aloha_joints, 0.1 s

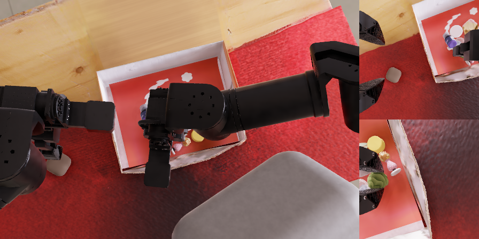R joints -56 -16 95 -91 35 15 76, 330 32 23, 0 0 -100, 41 91 0, 26. L joints -62 62 -80 -126 -19 44 -83, 380 230 183, 1 0 -100, -93 38 0, 62. Camera 152 61 1158, 18 -6 -98, -32 -95 0
[-1.080, 1.081, -1.389, -2.207, -0.338, 0.760, -1.446, 0.67, -0.972, -0.283, 1.661, -1.580, 0.611, 0.256, 1.329, 0.29]

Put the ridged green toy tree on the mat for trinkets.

[-1.080, 1.081, -1.389, -2.207, -0.338, 0.760, -1.446, 0.68, -0.993, -0.303, 1.641, -1.653, 0.605, 0.282, 1.379, 0.06]
